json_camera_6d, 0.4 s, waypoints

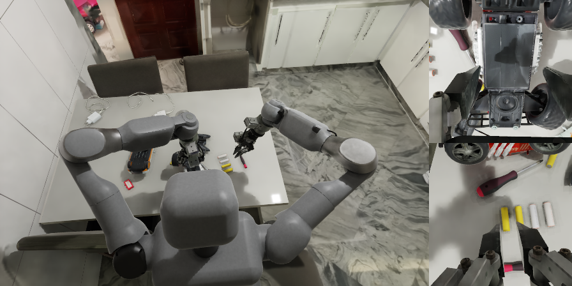R 100 58 1175, -46 62 64, -33 -79 52, 18. L -106 100 1148, 1 56 83, -94 28 -18, 66. Camera 1163, -1 -55 -84
{"right": {"position": [0.100, 0.058, 1.175], "rotation": [-0.827, -0.032, -0.562, -0.325, -0.788, 0.523], "gripper": 0.018}, "left": {"position": [-0.106, 0.100, 1.148], "rotation": [0.337, 0.781, -0.526, -0.942, 0.283, -0.183], "gripper": 0.066}}

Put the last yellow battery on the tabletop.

{"right": {"position": [0.100, 0.058, 1.176], "rotation": [-0.827, -0.033, -0.561, -0.324, -0.787, 0.525], "gripper": 0.017}, "left": {"position": [-0.104, 0.086, 1.132], "rotation": [0.334, 0.785, -0.521, -0.942, 0.286, -0.174], "gripper": 0.066}}
